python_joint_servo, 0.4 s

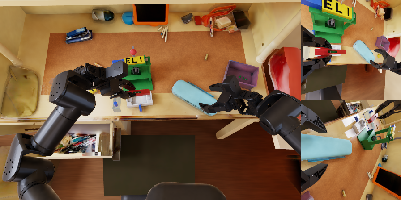R joints -37 -64 45 -111 -55 41 25, 485 -177 52, 37 64 -67, 82 -57 -9, 89. L joints -48 44 -39 -107 4 50 -79, 484 127 124, 4 -60 -80, -100 -7 0, 19. Camera 150 58 974, 33 -1 -94, -2 -100 0
right.servo_j([-0.642, -1.109, 0.780, -1.933, -0.958, 0.713, 0.434])
right.gripper.move(0.089)
left.servo_j([-0.835, 0.765, -0.677, -1.875, 0.070, 0.871, -1.381])
left.gripper.move(0.019)

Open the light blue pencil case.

right.servo_j([-0.570, -1.128, 0.742, -2.007, -0.899, 0.690, 0.376])
right.gripper.move(0.088)
left.gripper.move(0.000)
